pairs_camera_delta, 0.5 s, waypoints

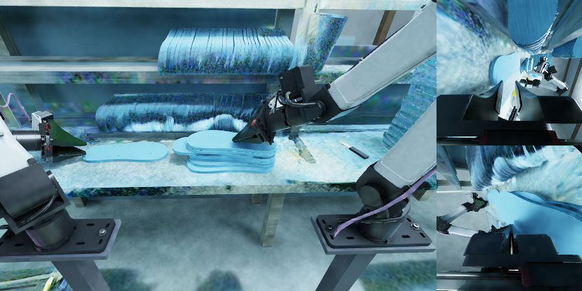R 53 -23 598, -73 17 66, 56 70 44, 0. L -400 5 636, 74 -4 67, 39 -79 -48, 29. Camera 407, 1 -83 -56

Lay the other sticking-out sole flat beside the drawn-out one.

R: position x=+1 y=-8 z=+5 rotation rx=+1.1 ry=+1.9 rz=+1.1 | L: position x=+72 y=-17 z=-8 rotation rx=+3.7 ry=-2.0 rz=-0.2
